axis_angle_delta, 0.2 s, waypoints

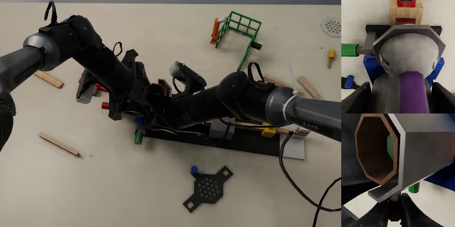R 273 54 109, 12 69 -72, -12 -71 -70, 15. L 334 75 94, -10 -51 -86, 99 -16 -1, 66. Camera -4 23 705, 44 -2 -90, -1 -100 1

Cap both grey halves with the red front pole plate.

right position: 0.0 0.0 0.0; rotation: -0.41 -0.66 -0.63 0.1; gripper: 0.0
left position: 0.2 -0.2 0.1; rotation: 0.96 -0.28 0.01 3.0; gripper: 6.0
